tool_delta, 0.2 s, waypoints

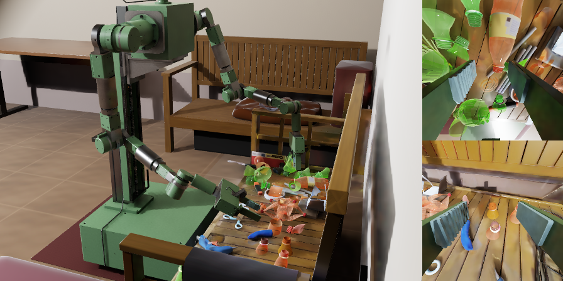R 157 756 1342, 88 48 -6, -7 1 -100, 68. L 406 817 1891, 6 99 -15, 0 -15 -99, 47. Base. Camera 916, 0 34 94, 100 0 0

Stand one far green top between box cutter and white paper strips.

R500500500500500500501 L538481499509516513499 B500500500
